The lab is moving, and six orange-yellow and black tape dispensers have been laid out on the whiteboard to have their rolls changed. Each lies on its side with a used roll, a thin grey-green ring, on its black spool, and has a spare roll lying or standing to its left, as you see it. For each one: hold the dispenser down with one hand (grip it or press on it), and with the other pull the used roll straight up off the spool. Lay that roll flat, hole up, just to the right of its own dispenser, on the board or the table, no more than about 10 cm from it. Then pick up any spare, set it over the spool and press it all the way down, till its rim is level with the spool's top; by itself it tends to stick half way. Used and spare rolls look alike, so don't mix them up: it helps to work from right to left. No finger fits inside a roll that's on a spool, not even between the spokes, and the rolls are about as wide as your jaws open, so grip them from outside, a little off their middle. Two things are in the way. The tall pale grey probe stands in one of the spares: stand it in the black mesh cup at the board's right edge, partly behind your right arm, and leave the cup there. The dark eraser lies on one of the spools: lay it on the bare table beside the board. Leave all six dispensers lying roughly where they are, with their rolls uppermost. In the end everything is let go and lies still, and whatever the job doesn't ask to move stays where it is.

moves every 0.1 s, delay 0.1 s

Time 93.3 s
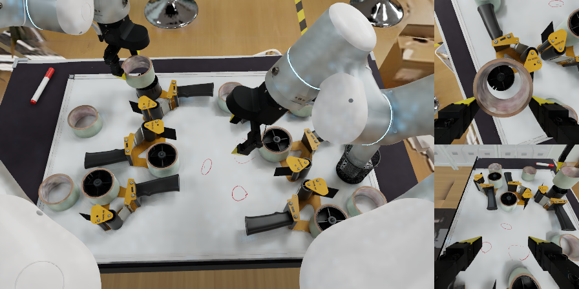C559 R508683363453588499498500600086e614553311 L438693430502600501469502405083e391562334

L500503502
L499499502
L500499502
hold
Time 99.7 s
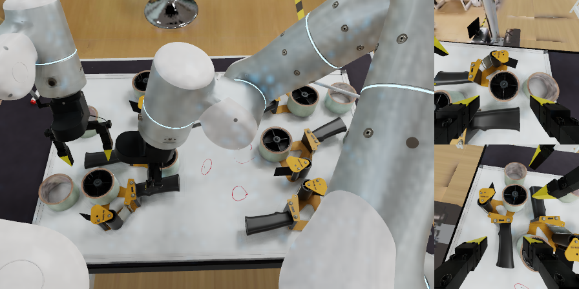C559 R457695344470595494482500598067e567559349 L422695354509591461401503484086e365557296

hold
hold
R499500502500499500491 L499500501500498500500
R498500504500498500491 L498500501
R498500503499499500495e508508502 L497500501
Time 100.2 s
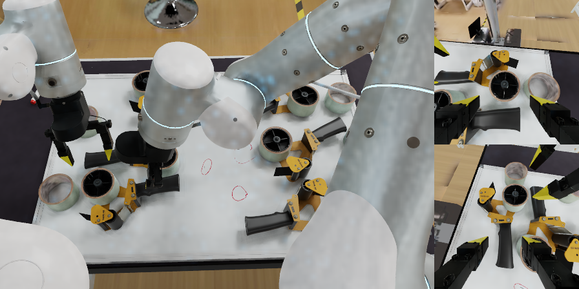C559 R456695344470595494481500598061e568559349 L422695354510591461402503483086e365557296

Re508507501 L498500501
hold
hold
hold
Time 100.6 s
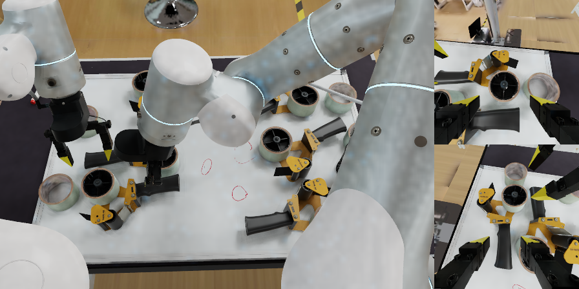C559 R456695345470595493480501598058e569562350 L422695354510591461402503482086e365558297

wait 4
R500506500 L500507500
R499513500 L500514500
R499526499 L501526498
R498535498e486525515 L502534498
R499536498500501499500e487527515 L501532495
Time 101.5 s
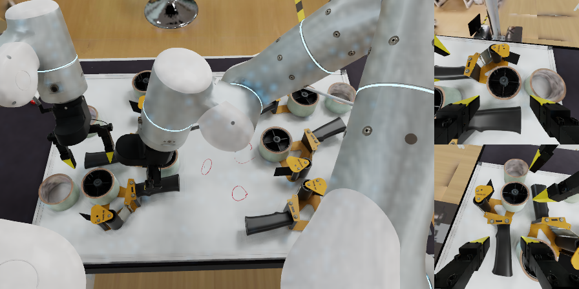C559 R455702345470595494480500598058e566565352 L422701355511592462402504482086e363561299

R497531499 L500527494
R498522501 L501521492
R499516500 L502516490
R500509501 L502511490
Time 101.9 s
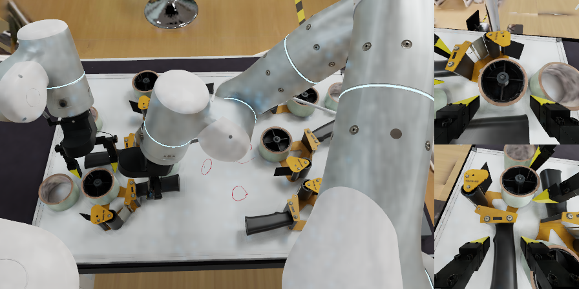C559 R454712344470595494481501598058e561573356 L422711353510592461402503482086e362567303

R501506500e503507502 L502507492
R501502501500500500461e505505501 L502504495499500500462
R500500501500500501461 L502501497499500500462
R501501501500500500476 L501501497500501501469
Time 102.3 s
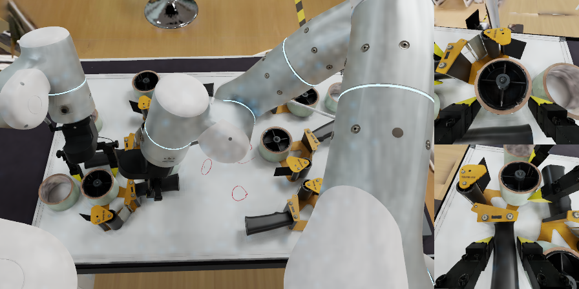C559 R454714344470595494481500598042e561575357 L422713351511592461402503481080e362569303

R501501501500500500478 L501501497500501501469
R500500501500500500478 L501501497499501500469
R500500501500500500478 L501501497
L501501498
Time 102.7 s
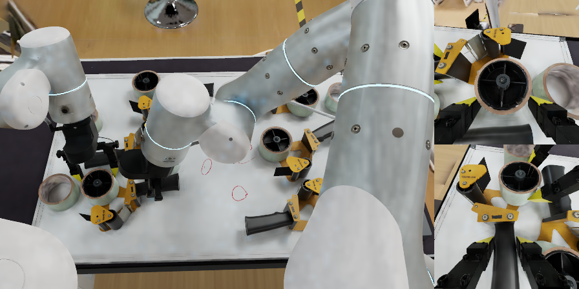C559 R454714344470595494481500598041e561575357 L422713351510592461402503481080e362568303

L501501498
L501501498
L501501498
L501501498
L501501498
L501501498
L501501498
L501501498
L501501498
L501501498
L500496497
L500490497
L500479498
L500472498
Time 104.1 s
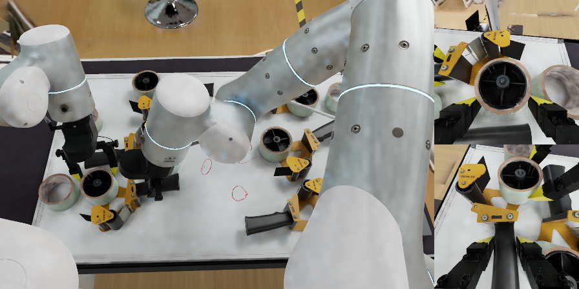C559 R454714344470595494481500598042e561575357 L422711350510591460402503482080e362567302

L500466499
L500463499
L500467500
L501473501
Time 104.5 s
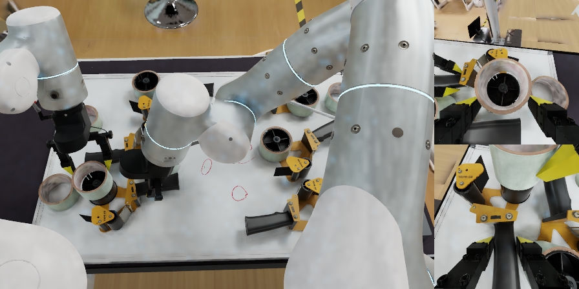C559 R454714344470595494481500598042e561575357 L422699349510591460402503482080e364559296

R500500499500500500516 L502485501
R500500499500500500516 L501494501
R500500499500500500513 L501498500
hold
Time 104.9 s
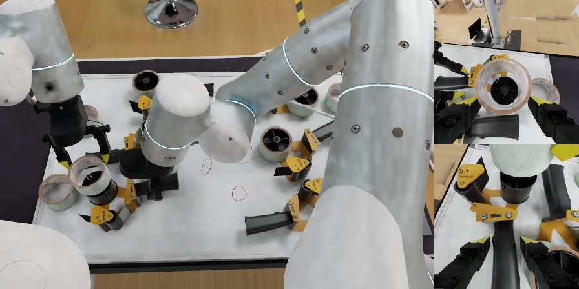C559 R454714344470595494481500598056e561575357 L422694350510591460402503482080e364556293

R501494499
R501488499
R502471500
R503457500
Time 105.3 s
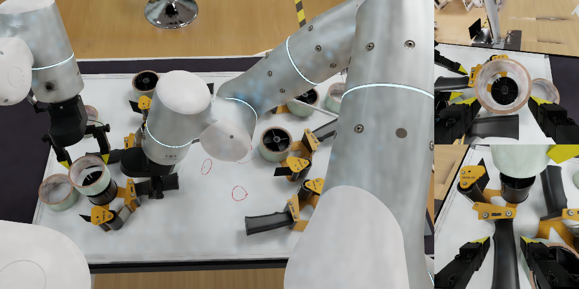C559 R455712344471595494481501598057e564573356 L422693350510591460402503482080e365556293

R507446508
R511443514501500503500
R517445527501501504530
R523449535501501505530
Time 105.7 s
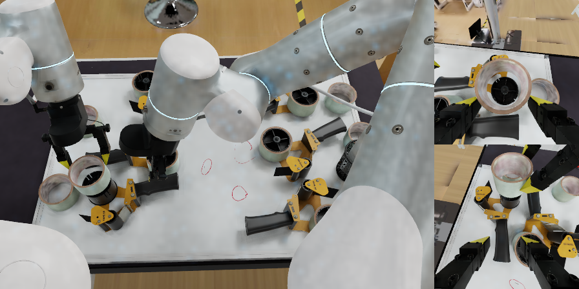C559 R459692349469595494480500598063e579564347 L422693350510591460402503482080e365555293

R529462545502502505517 L513496496501496500490
R534475549502503505500 L526492493501492501490
R537491553501503505500 L549488486500487501490
R539501558501503506500 L566486482500482500490
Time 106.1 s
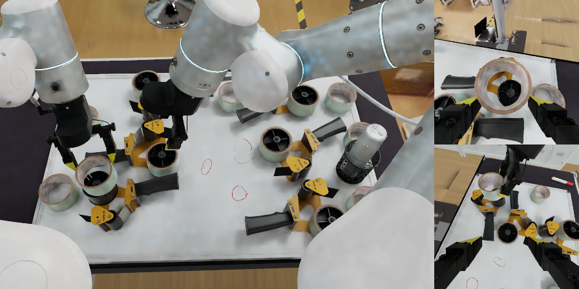C559 R469678366462592496479496598086e597562336 L429691348513592462404501471080e365554293

R540511558501504505500 L576491476500482499490
R540516556500504504500 L578497473499482500490e513497524
R530515542500503503500 L577506472497482499490e516502537
R522512531500503502500 L575513471496483499490
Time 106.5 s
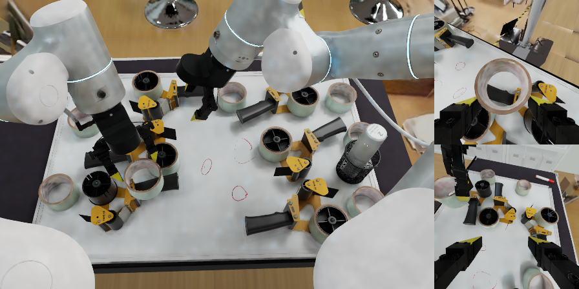C559 R483680387455589498481493598086e607571333 L458688343523592469419501442080e369553298

R510507514 L557515474496488499490
R504503505 L541513478497493499490
L520508489498496500490
R498501498 L506504492
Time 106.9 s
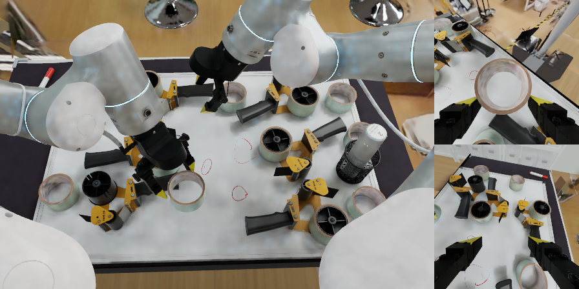C559 R488682393454589499483492598086e610574332 L478692336530591471431500428080e374556312

R498501498 L500502498
R498501499 L500501500
R499500499
hold
hold
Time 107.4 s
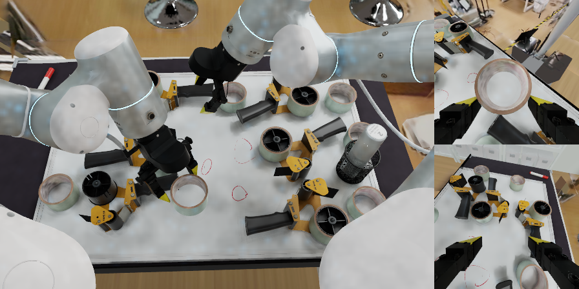C559 R487683393454589499483493598086e610574332 L479693335530591470431499428080e375557314

hold
L500508500
L500516500
L499532499
L499543499
L497543496
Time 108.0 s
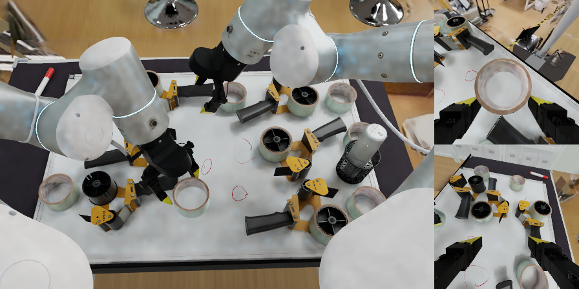C559 R487683393454589499483493598086e610574332 L480699336530591471431500428080e376561319

L497538496
L497527498
L497518498
L498510500
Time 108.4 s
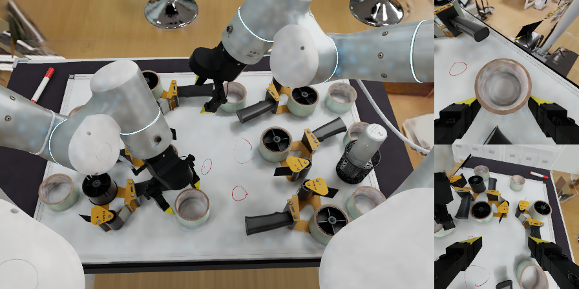C559 R487683393454589499483493598086e610574332 L480713335530591470431499428080e380570329

L499506500
L500502500501500500514
L500500500501500500508
L498499502500500500507
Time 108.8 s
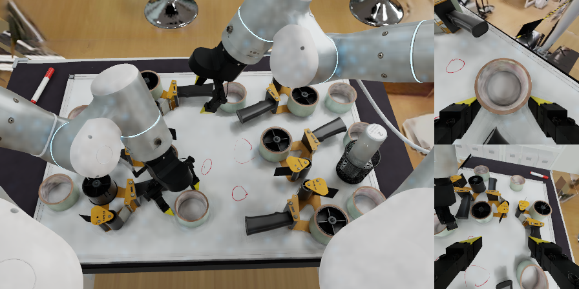C559 R487683393454589499483493598086e610574332 L479715335530591471431500428083e380571330

L496497504
L493490507
L490484511
L493469510
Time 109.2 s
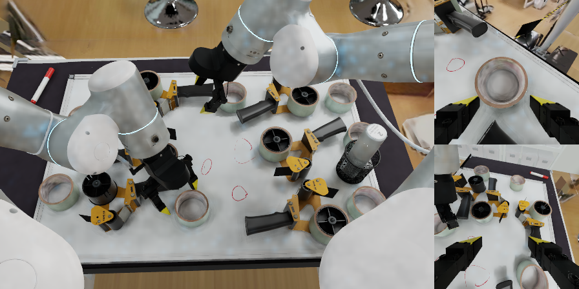C559 R487683393454589499483493598086e610574332 L477713336529591470430499428086e379569327

L496456507
L487453507503502499500
L476456508506504500500
L455468512508505503500
